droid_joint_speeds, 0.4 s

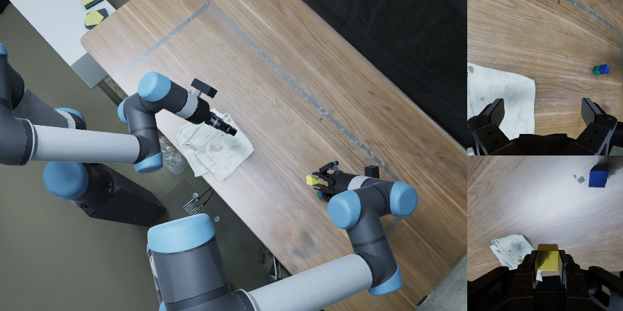R joints -207 -76 98 -88 -66 -2, 521 -252 193, -14 53 -84, -53 -76 -39, 23. L joints -211 -89 140 -179 -106 -45, 445 59 165, 36 -54 -76, 3 -80 59, 85. Camera 230 -211 1270, 15 16 -97, 73 -69 0

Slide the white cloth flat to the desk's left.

[0.26, -0.10, 0.38, -1.02, -0.77, 0.42, 1.00, -0.11, 0.02, -0.35, 1.30, 0.45, -0.49, 0.00]
